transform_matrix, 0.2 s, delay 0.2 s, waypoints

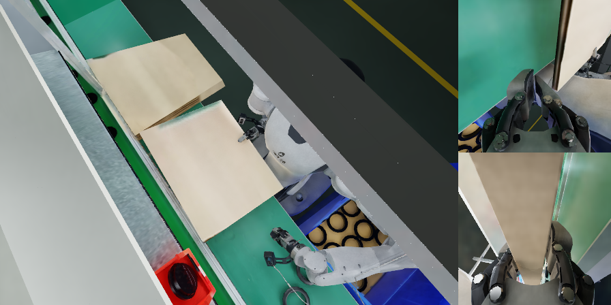R 153 -207 89, 98 -5 17, 17 -2 -99, 28. L 312 220 135, 3 -72 -70, -16 -69 71, 0. Camera 462 89 1239, -19 -24 -95, -78 63 0
right matrix: -0.051 0.166 0.985 0.153 -0.999 -0.017 -0.049 -0.207 0.008 -0.986 0.167 0.089; gripper: 0.028
left matrix: 0.987 -0.161 0.029 0.312 -0.092 -0.691 -0.717 0.220 0.135 0.705 -0.696 0.135; gripper: 0.000

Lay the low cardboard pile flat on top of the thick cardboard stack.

right matrix: -0.155 0.190 0.969 0.179 -0.988 -0.029 -0.153 -0.252 -0.001 -0.981 0.192 0.110; gripper: 0.000
left matrix: 0.987 -0.158 0.012 0.312 -0.101 -0.685 -0.721 0.221 0.122 0.711 -0.693 0.134
